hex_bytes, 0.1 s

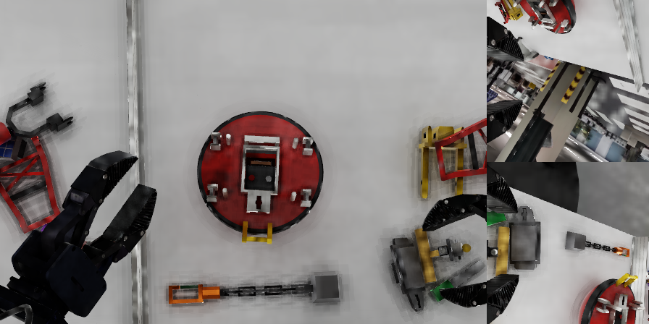R 254 1022 135, -66 74 -14, -20 0 98, 77. L -119 819 196, 51 26 82, -29 -85 45, 50. Camera 1071, 0 97 25, 100 0 0

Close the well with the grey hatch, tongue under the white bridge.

80B7F683680C80A7FD39D8008008008008008007CF
